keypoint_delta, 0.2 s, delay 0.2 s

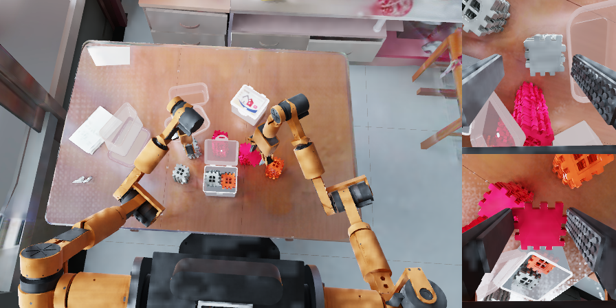R 102 1244 381, -10 99 -7, 55 0 -84, 51. L -148 1243 429, 0 100 0, -28 0 96, 65. Camera 1376, 1 95 30, 100 -1 0

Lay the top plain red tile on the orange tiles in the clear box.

R451496438528500519467500505 L501521512498500505503500497
